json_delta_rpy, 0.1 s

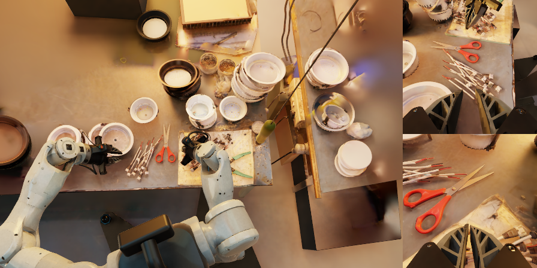R 374 -193 28, 52 30 -80, 50 -87 0, 2. L 417 65 128, -11 -60 -79, -98 18 0, 17. Camera 5 -115 1377, 28 -12 -95, -39 -92 0

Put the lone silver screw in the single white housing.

{"right": {"position": {"x": -0.3, "y": -0.1, "z": -0.4}, "grip": 0.01}, "left": {"grip": 0.23}}
